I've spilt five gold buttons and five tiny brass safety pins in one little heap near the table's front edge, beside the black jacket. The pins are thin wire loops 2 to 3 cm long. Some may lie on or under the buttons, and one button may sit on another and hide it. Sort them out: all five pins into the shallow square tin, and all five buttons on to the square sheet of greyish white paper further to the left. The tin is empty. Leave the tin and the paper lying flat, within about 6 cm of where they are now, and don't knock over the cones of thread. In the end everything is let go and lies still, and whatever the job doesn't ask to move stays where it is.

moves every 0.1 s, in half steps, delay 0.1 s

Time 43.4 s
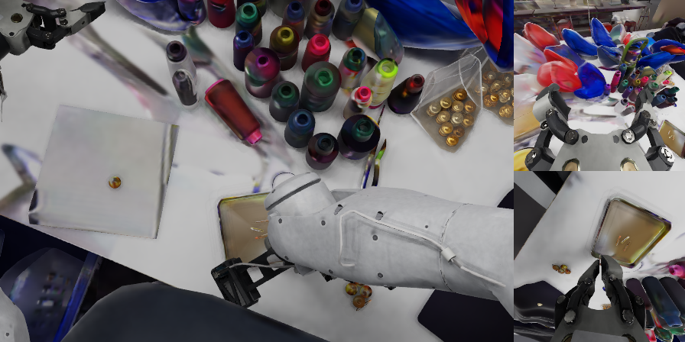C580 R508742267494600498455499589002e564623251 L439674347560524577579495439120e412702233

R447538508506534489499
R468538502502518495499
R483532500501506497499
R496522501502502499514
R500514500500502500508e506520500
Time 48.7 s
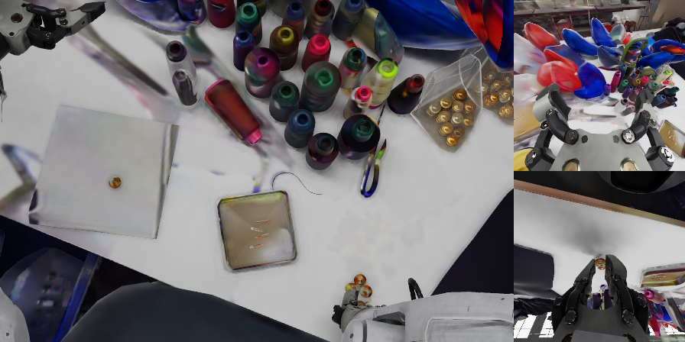C580 R538748243500599512401498516016e579621242 L439674347560524577579495439120e412702233

R501476519476500505490
R502486516488500503490
R502494516
R500498504
R500498504
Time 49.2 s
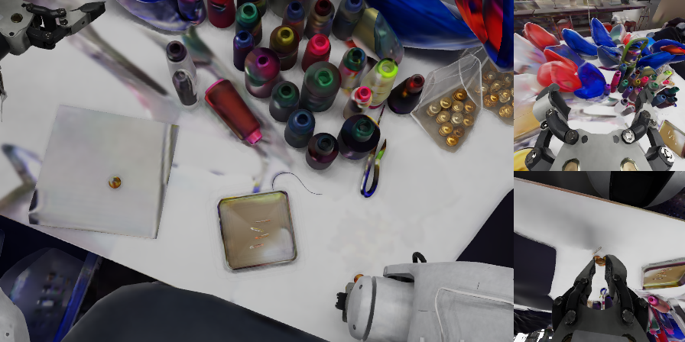C580 R539745246498600502401498517016e577615242 L439674347560524577579495439120e412702233

R500498504
R500498504
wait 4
R483494511499508503490
R465486520498516505490
R428484542496534510490
R402486557493548514490
R382490571493554516490
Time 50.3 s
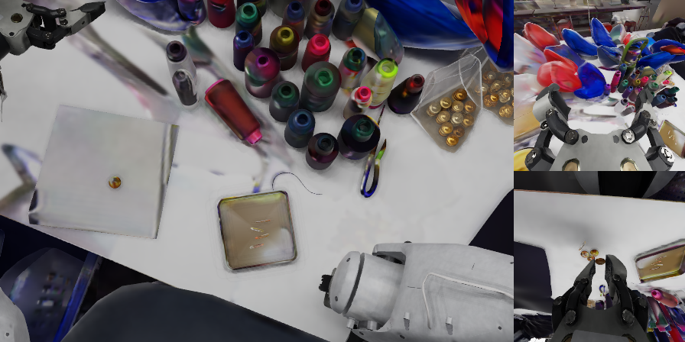C580 R527742253493600499408494539016e575618244 L439674347560524577579495439120e412702233

R378494571491556516490
R375496570492558518490
R378498571491558516490e463564530
R377500569491558516490e457568528
R374502568491558516490
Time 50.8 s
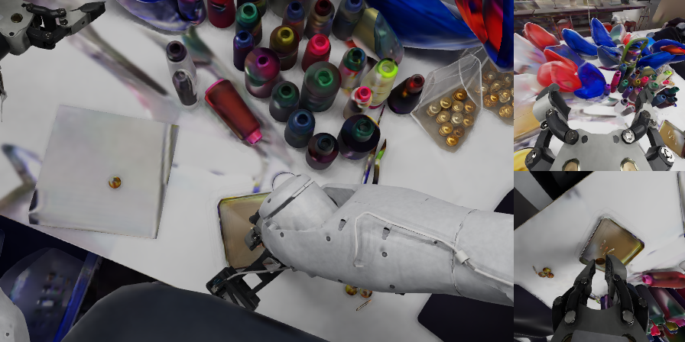C580 R499741270480598499439488578016e568629250 L439674347560524577579495439120e412702233

R376504567491558516490
R377506569491558516490
R381510567490558517490e434580512
R378512566490558517490e429588505
R378518562490558517490
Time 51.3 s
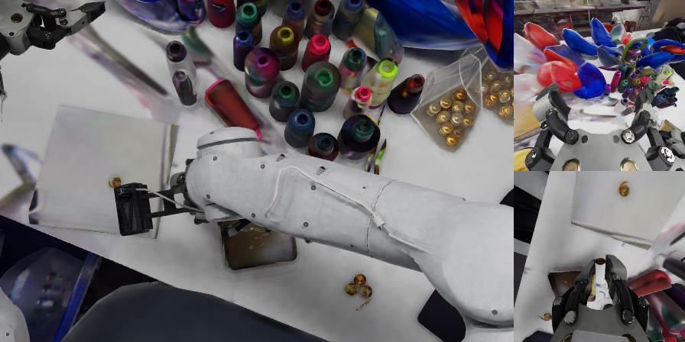C580 R466742291467594508495489599016e549647255 L439674347560524577579495439120e412702233

R379520557490556517490
R401526548491546514490
R418528537492538512490e415566476
R449532523494526507490e438556475
R466532507493516505490
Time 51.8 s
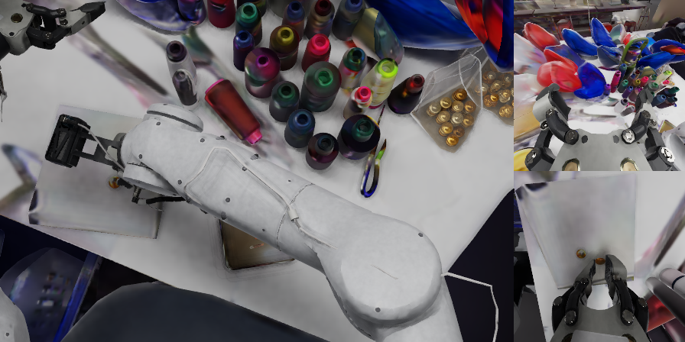C580 R445747303461591517531496595016e531661253 L439674347560524577579495439120e412702233

R487522501496506501514
R495512498500502500507
R499508498
R499506496
R500504496
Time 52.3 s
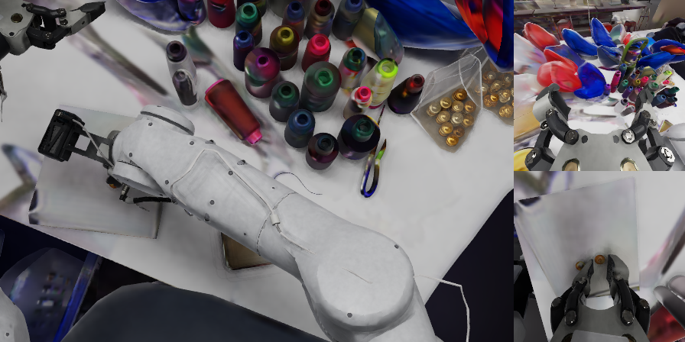C580 R442750304461590518536497593023e526665251 L439674347560524577579495439120e412702233

R500504496
R500504496
R501502497
R499502498
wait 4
R512486493499498498500
R525472488499494498500
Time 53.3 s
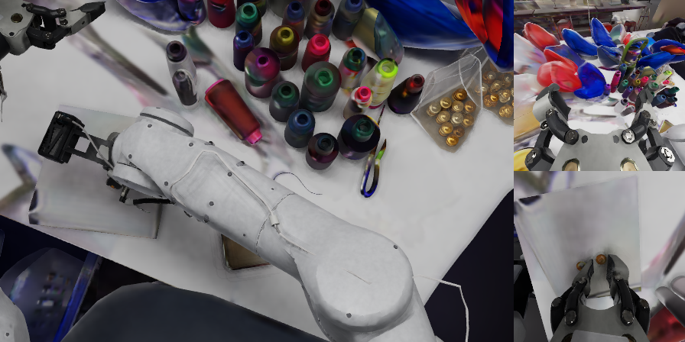C580 R442750302462591517535498594023e530664251 L439674347560524577579495439120e412702233

R560462472500488494500
R587462454500482489500
R609470443500476485500e616484499
R614476439500476485500e614488489
R612480436499476487500
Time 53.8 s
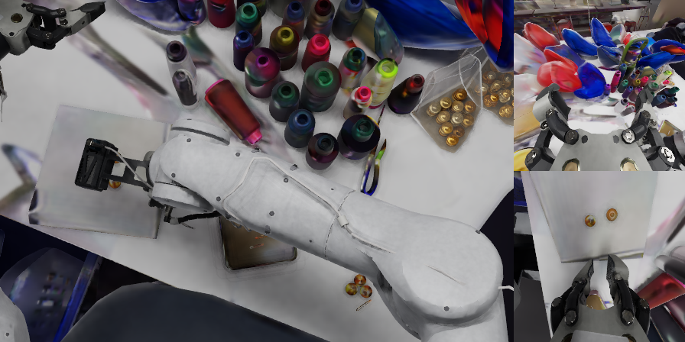C580 R465743291469595511519495598023e550659252 L439674347560524577579495439120e412702233

R615484437500474485500
R621490436501476482500
R620492434500476485500e593480463
R620494434500474485500e591486453
R617496436500476485500
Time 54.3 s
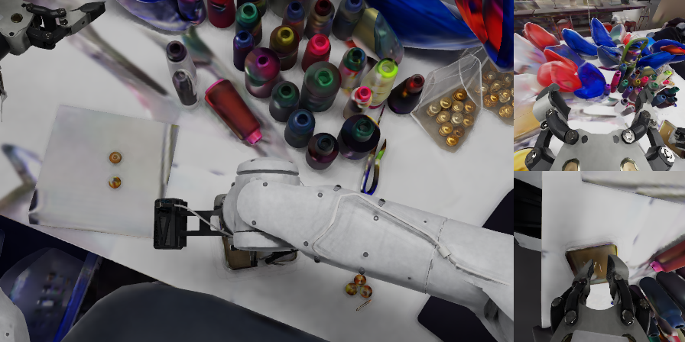C580 R491741276480598506498494600023e572653246 L439674347560524577579495439120e412702233

R616498434500476483500
R619502433500476483500
R617504436500478485500e572488432
R613506437500478485500e568494423
R593510443499482487500
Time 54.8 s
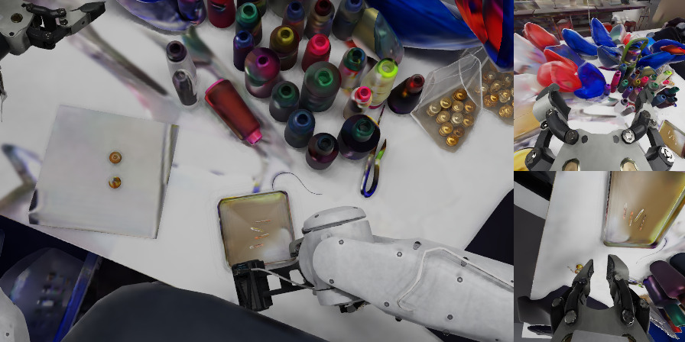C580 R521742260494600504475495597023e591648232 L439674347560524577579495439120e412702233

R577512450498484490500
R552512468500490494500
R533514480499496496500
R513508490
R504504494
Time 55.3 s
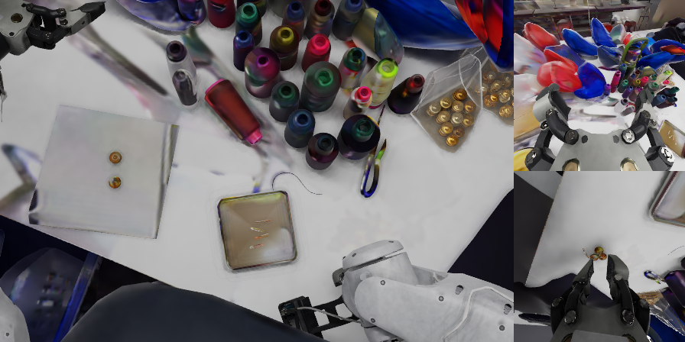C580 R536745251500600503465498594023e598648222 L439674347560524577579495439120e412702233

hold
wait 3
R499512498506498483500
R497526499512498465500
R487528490510498470500
R490526491505498481500
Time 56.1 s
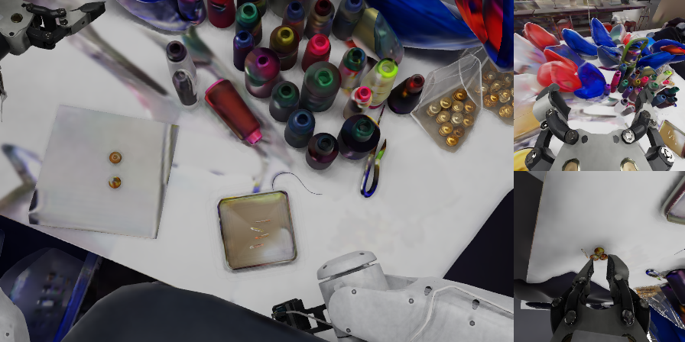C580 R536748252515598509465497594023e594650228 L439674347560524577579495439120e412702233

R497520497503498490500
R498514501e482488525
R500510500e486478523
R504504505
R501502504500500500477
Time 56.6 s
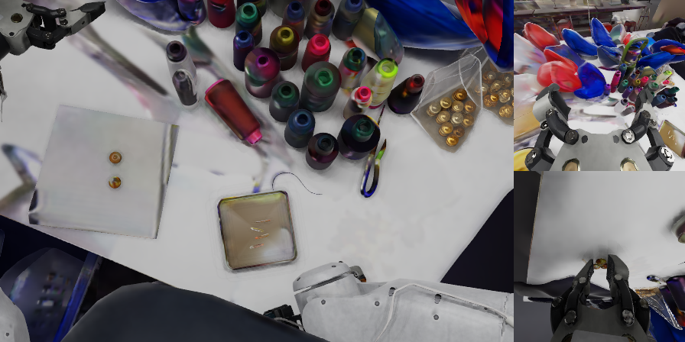C580 R535753250521597510464498593023e588652234 L439674347560524577579495439120e412702233

R501500502500502500477
R501500502500500500485
R501500502500500500485
R501500502500500500485
R501492502
R503482501
R500470500496500512490e518458491
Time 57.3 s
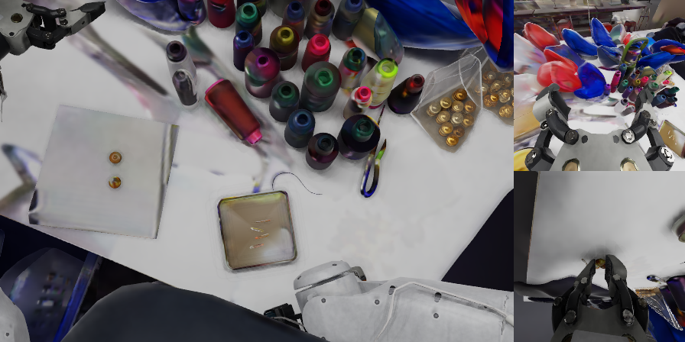C580 R536752251521597510464498593016e589650234 L439674347560524577579495439120e412702233

R497462503493500525490e537448470
R507466506491500525490
R504476505492502527490
R503486507496502517490
R503494507
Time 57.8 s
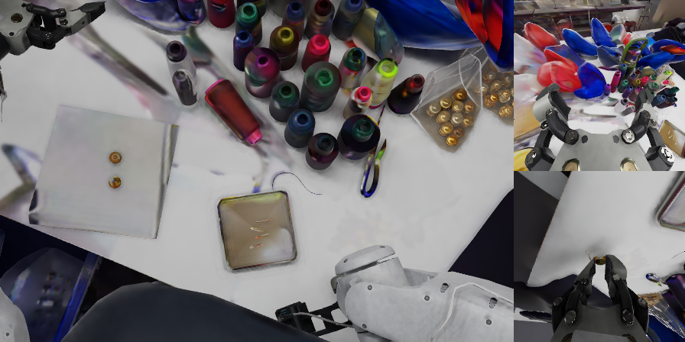C580 R535746250501600502464499593016e596643226 L439674347560524577579495439120e412702233

R500496506
R500498504
R499498503
R499498503
hold
R482490509501504502490
R465484516501508502490
R427482534501516504490
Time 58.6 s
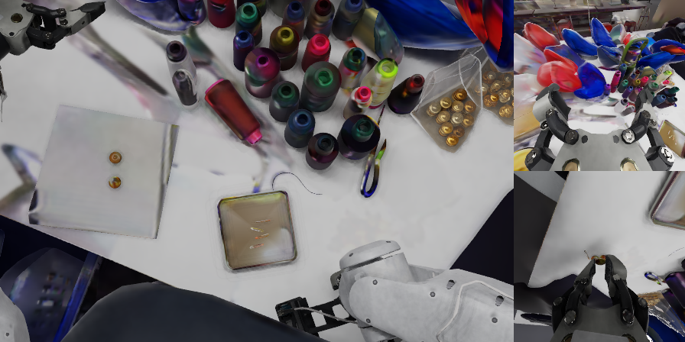C580 R534744252500600502467498594016e595643227 L439674347560524577579495439120e412702233

R401486542500522506490
R379490548500524506490
R376494550500526506490e420550563
R369496550499524509490e414554554
R369500548497526510490
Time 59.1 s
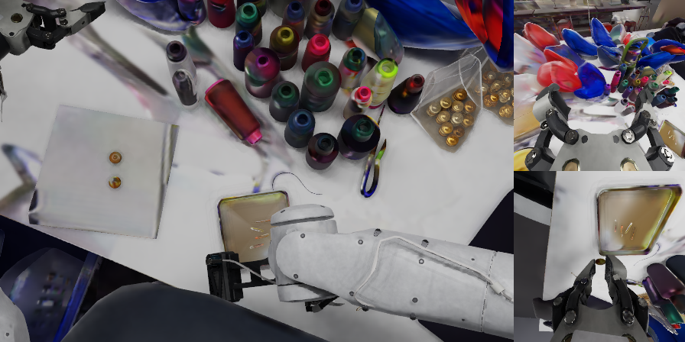C580 R508741264496600504488496599016e579649242 L439674347560524577579495439120e412702233

R369502550499528509490
R371504550499528509490
R372508547499528507490
R373510549499528507490
R372514547499526507490
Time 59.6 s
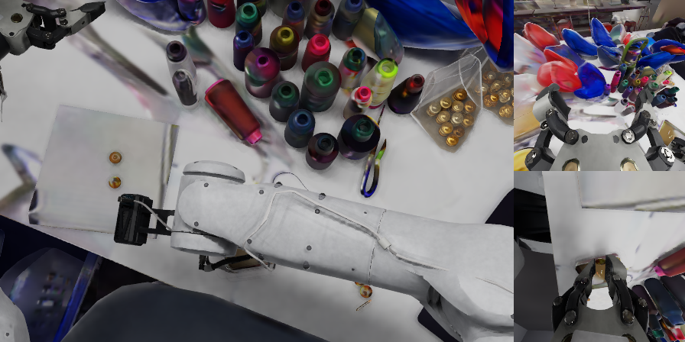C580 R476742277490599506514496599016e554658252 L439674347560524577579495439120e412702233

R378520545499526507490
R396526535499522507490
R417530529498518505490
R449530518499512503490
R472530505498506501490e460528481
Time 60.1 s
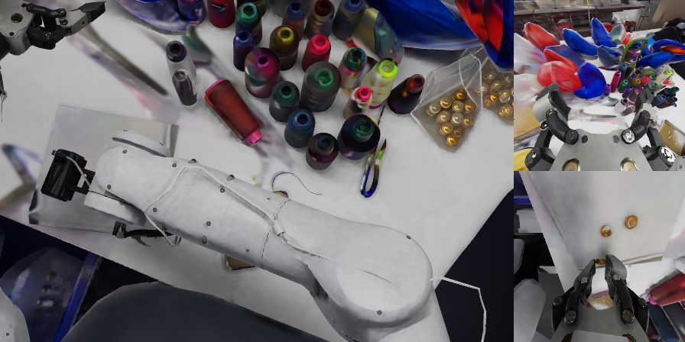C580 R450747288486599508533497594016e529664252 L439674347560524577579495439120e412702233

R491524499500502500514e483526485
R493514494498502501507
R497506497
hold
R499500496
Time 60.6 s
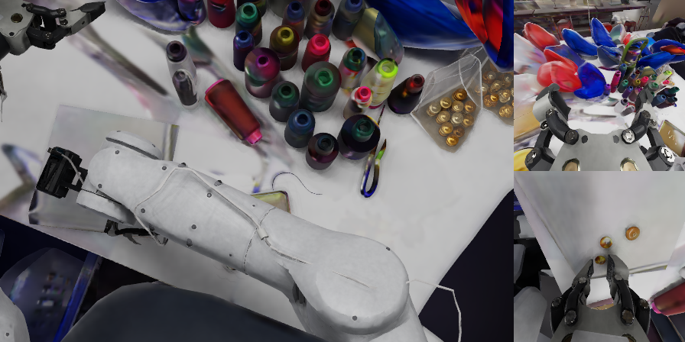C580 R448751289486599508535497594023e525668249 L439674347560524577579495439120e412702233

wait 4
R512486493500504500500
R526470490500506500500
R565462478497512499500
R596464466497518497500
R619472459496522495500
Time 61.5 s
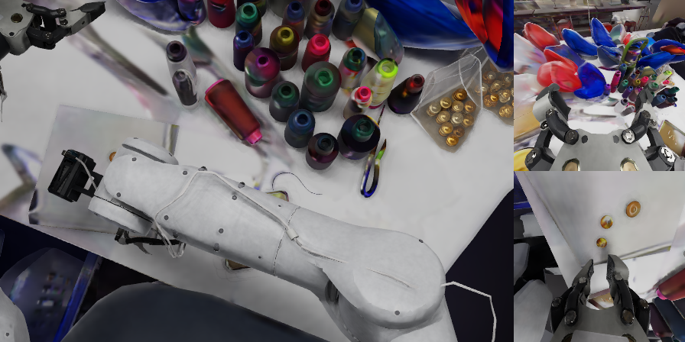C580 R457746284488599508542498591023e536667250 L439674347560524577579495439120e412702233

R624476454496524495500
R628484453496524495500
R629488450496522495500
R629492450494524496500
R631494450494524496500e608466452
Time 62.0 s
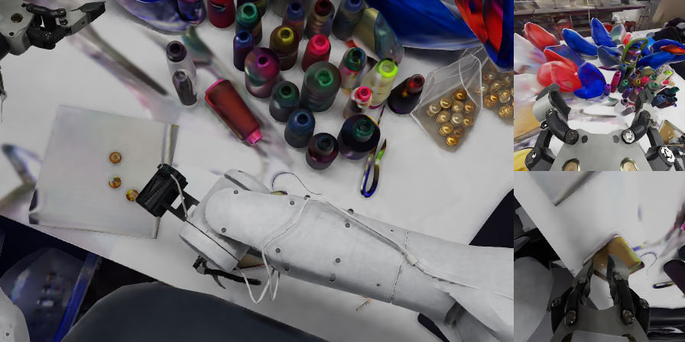C580 R489742273494600506561499579023e566665244 L439674347560524577579495439120e412702233

R631498450495524493500e603460446
R634500453497524493500
R629504450495526493500
R627508451495526493500
R607510459496520495500
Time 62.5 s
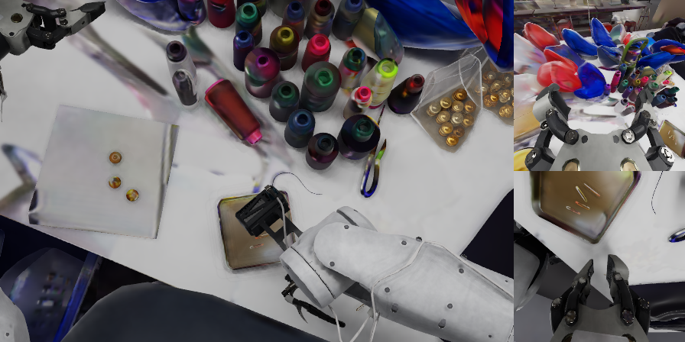C580 R521742260500600502577499563023e590659228 L439674347560524577579495439120e412702233

R590512466497518497500
R560514478499512498500
R540516486499508498500
R516512491e505490496
R505506496e501490504
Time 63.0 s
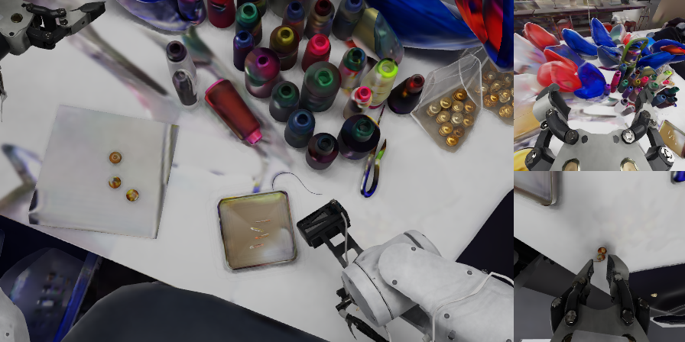C580 R538745254502600500584498554023e600656215 L439674347560524577579495439120e412702233

hold
hold
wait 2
R503514503
R504526505
R503530501
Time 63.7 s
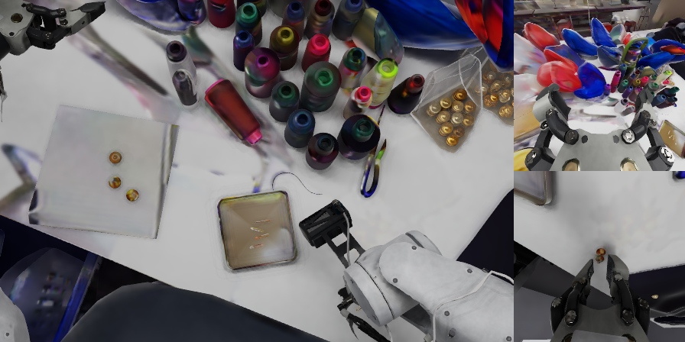C580 R539747255502600500584498554023e600655215 L439674347560524577579495439120e412702233

R501526502
R500520500
R499516498
R499512498
R499510498
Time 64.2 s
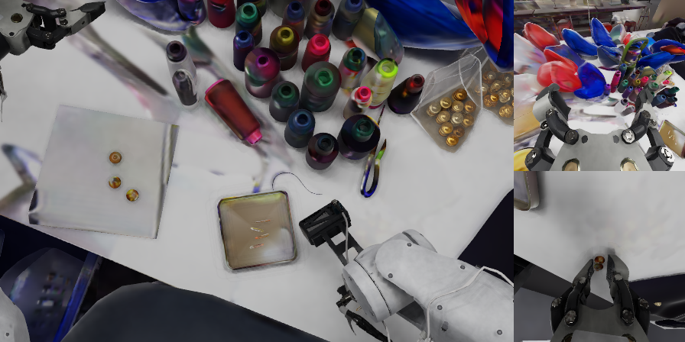C580 R539752255502600500584498553023e599657216 L439674347560524577579495439120e412702233

R499506498500498500477
R499502498500498500477
R499500498500500500484
R499500498500500500484
R499502498500500500484
R499492498
R499482498
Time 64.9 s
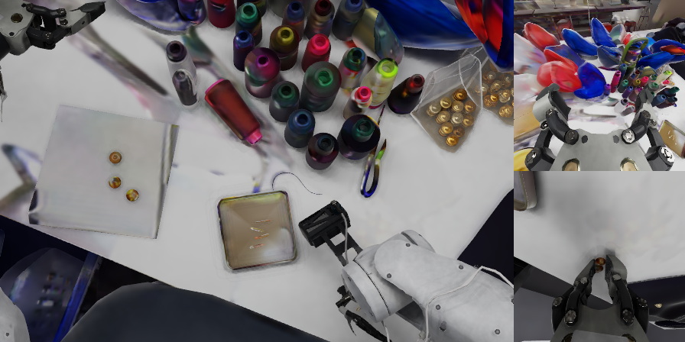C580 R539753255502600500584498554017e599657216 L439674347560524577579495439120e412702233

R501464502
R500450504
R500466506
R500486506
R501496502
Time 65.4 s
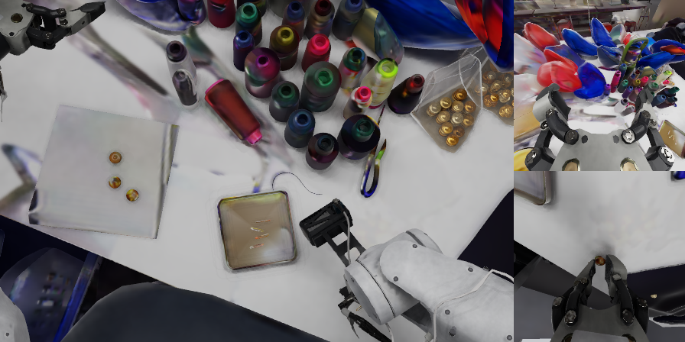C580 R539746255503600500584498554017e600655216 L439674347560524577579495439120e412702233

hold
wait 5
R481492507500496500490
R464486517501492502490
R425484539504484505490
R401486553507480506490
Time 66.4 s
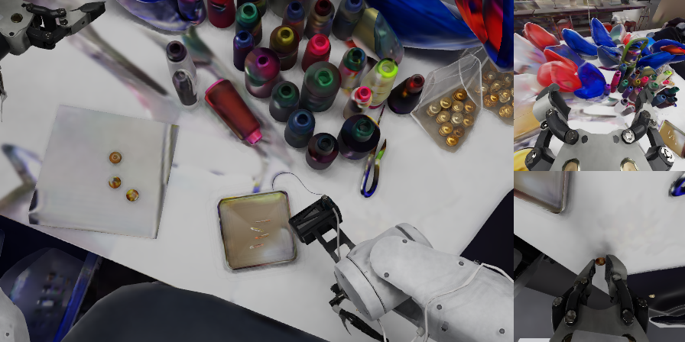C580 R533744257501600500582499557017e597655220 L439674347560524577579495439120e412702233

R379488559507476508490
R373494560506474509490
R369498561506474509490
R371500560507476508490
R371504560507476508490
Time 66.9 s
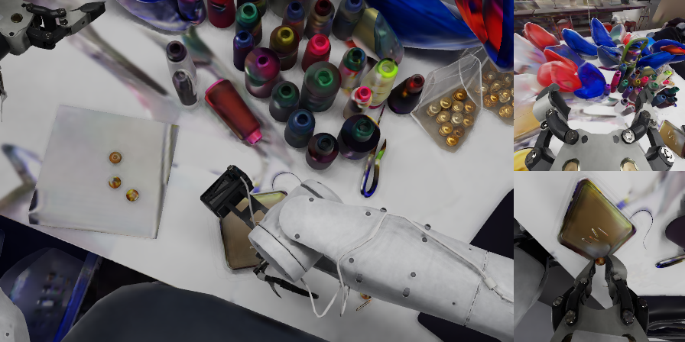C580 R503741272494600506568500574017e578659239 L439674347560524577579495439120e412702233

R371506560506474509490
R372508562506476509490
R372510562507476508490
R375516559507476506490
R379520557507478506490
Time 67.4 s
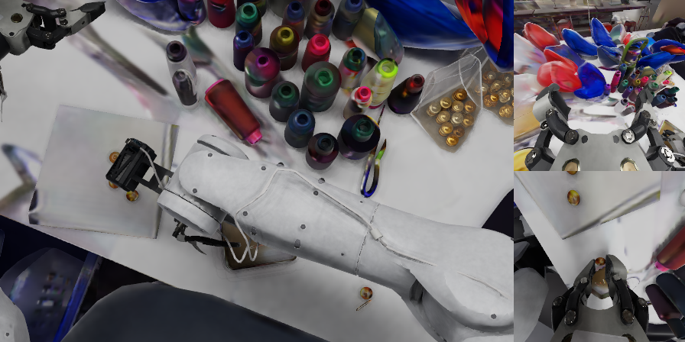C580 R471742287485598509548500588017e551662251 L439674347560524577579495439120e412702233

R399528549504482505490
R417532540504486505490
R450534526503492501490e428526482
R473534513502496499490e451528481
R487526501498500501514
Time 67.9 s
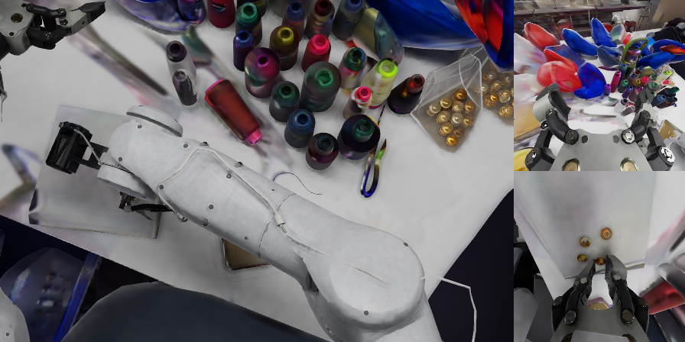C580 R450749298480597510535497594017e527665251 L439674347560524577579495439120e412702233

R495514498498500501506
R500506500
hold
hold
hold
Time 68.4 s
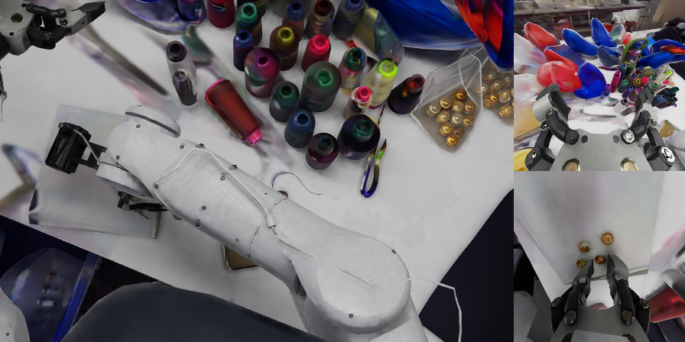C580 R449751298479597509535498594022e527667250 L439674347560524577579495439120e412702233

R514486492500504500500
R528470484499508498500
R568462466497516497500
R598464448496524495500
R620472439493530494500
R622476434493530494500e629506472
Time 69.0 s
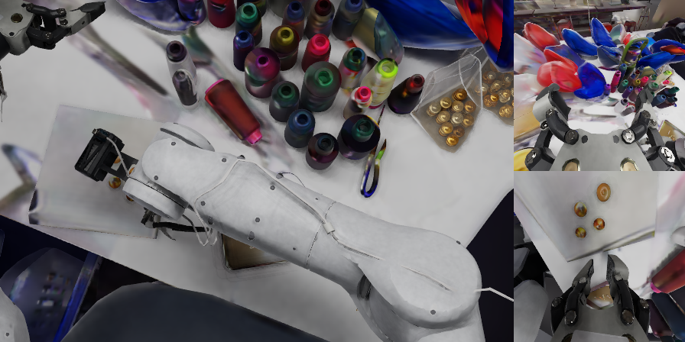C580 R468744288485598510552499585022e547667249 L439674347560524577579495439120e412702233

R627484434493530494500e624502461
R626488432494532496500
R628492431493532494500
R629494429493532492500
R629498429493532492500
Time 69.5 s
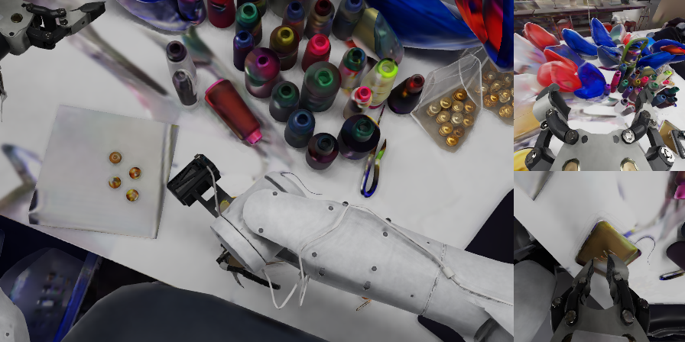C580 R497741273493599507573500568022e574666239 L439674347560524577579495439120e412702233

R630500431493530492500e597468424
R630504431493532492500e589464417
R628506433493532492500
R610510441493528494500
R592512450496524495500
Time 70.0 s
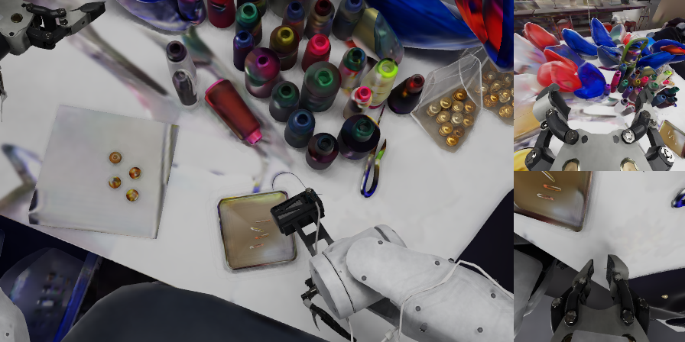C580 R532743255501600502590498543022e596660218 L439674347560524577579495439120e412702233

R560516463497516497500
R539518474497510497500
R516512487
R504504494
hold
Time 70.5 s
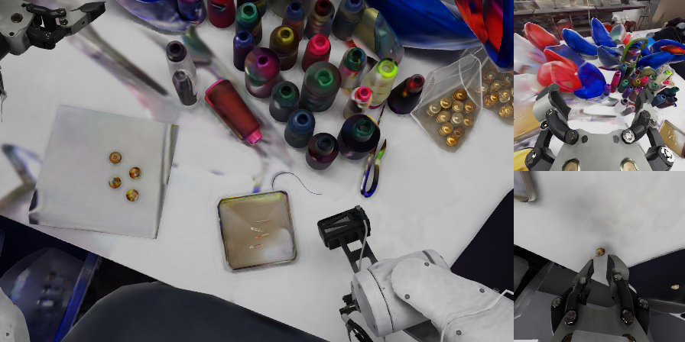C580 R541745250503600500594497535022e601659209 L439674347560524577579495439120e412702233

hold
R501514497484486493500
R504528499466470486500
R502528506471474486500
R501522508482484488500e464486571
R503518501491492493500e480478547
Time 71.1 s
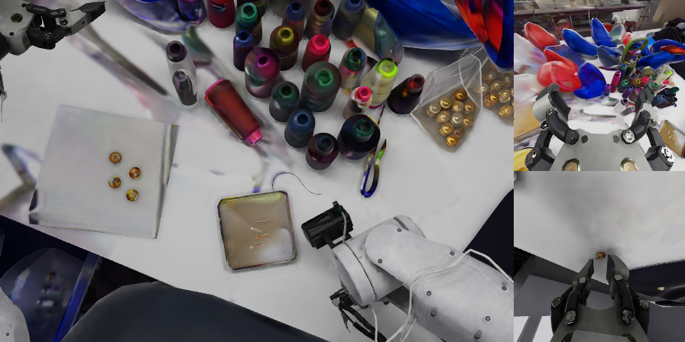C580 R540750250512598483587498550022e596660220 L439674347560524577579495439120e412702233

R507512506
R505510502
R500508500
R499506498498500501478e496484512
R499502498498500501478e496482512
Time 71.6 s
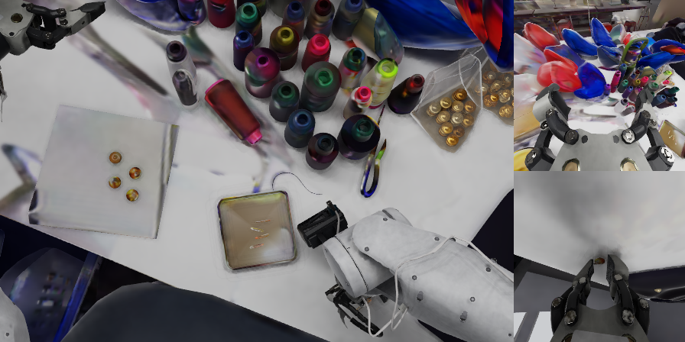C580 R541753250514597481585498552019e593658225 L439674347560524577579495439120e412702233

R504500500499500498484
R504500500502500499484
R503500501500500500484
R500492500
R500482500
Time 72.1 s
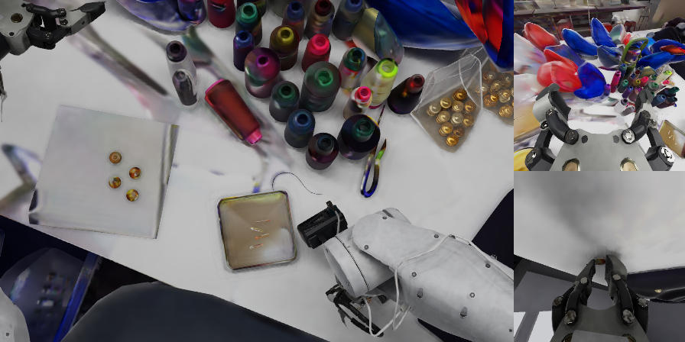C580 R541753250514597480585498552017e594655225 L439674347560524577579495439120e412702233

R500470500513500506490
R499462503525500514490e539460456
R500468500526500517490e542464444
R504478499526500516490
R502490495514500509490
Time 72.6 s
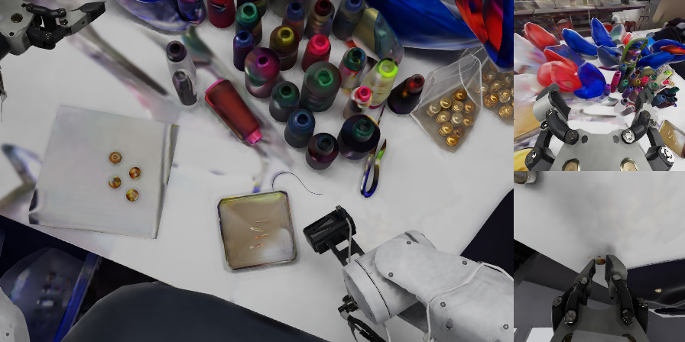C580 R541746251504600498586498552017e600650218 L439674347560524577579495439120e412702233

R500494494
hold
hold
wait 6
R481494512503496501490
R462486524503492503490
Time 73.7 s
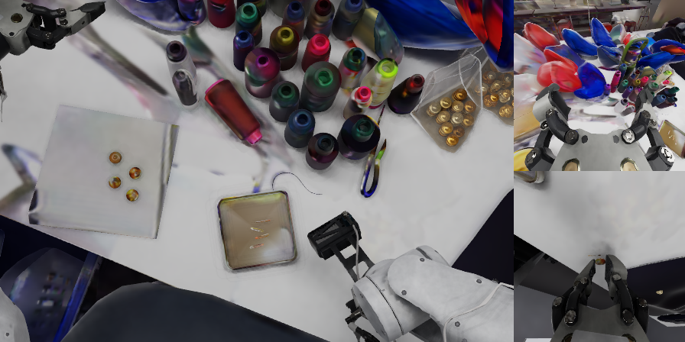C580 R540745250502600500585498552017e601649216 L439674347560524577579495439120e412702233

R423482550507484508490
R397484571510478509490
R377488580511474511490
R373492581509474511490e427540575
R373496581510476513490e421544566
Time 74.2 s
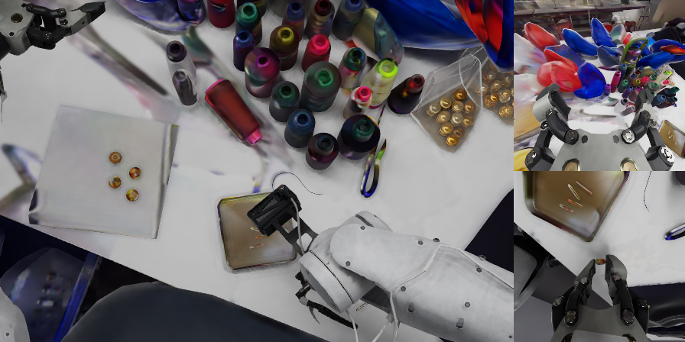C580 R515741266494600507573500568017e588653233 L439674347560524577579495439120e412702233

R371498580510476513490
R371500582509476511490
R372502584511476511490
R374506583512476513490e397536539
R373508581512476513490e393538530
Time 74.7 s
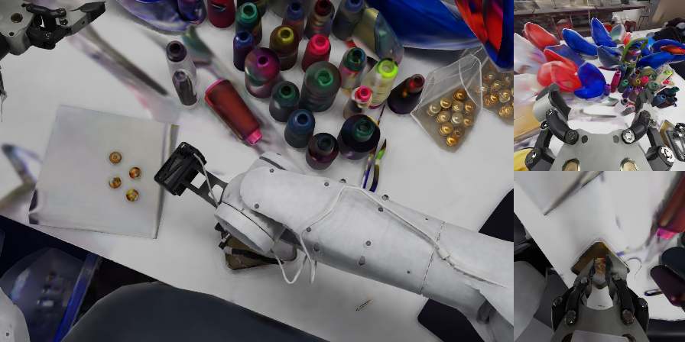C580 R486741285482598512557501582017e567659246 L439674347560524577579495439120e412702233

R374514579507478512490
R374516579509478511490
R395522570508482510490
R413530557507486508490
R448536536503492503490e418524488
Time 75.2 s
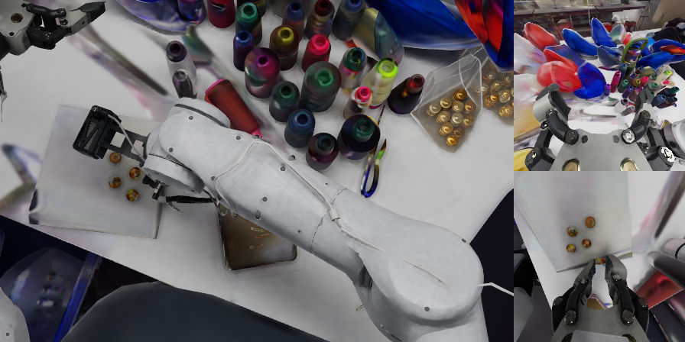C580 R456745303468594515538499592017e540665252 L439674347560524577579495439120e412702233

R473534519500496500490e442524484
R488524507499500503514
R494512502501502502506
R500506500
hold
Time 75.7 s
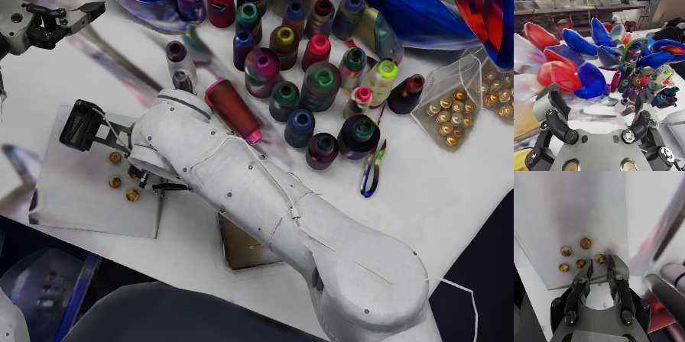C580 R451750307466593515535498594023e529668250 L439674347560524577579495439120e412702233

hold
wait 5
R511486491499496498500
R524470484500492496500
R555462465501482493500
R582462446501474491500
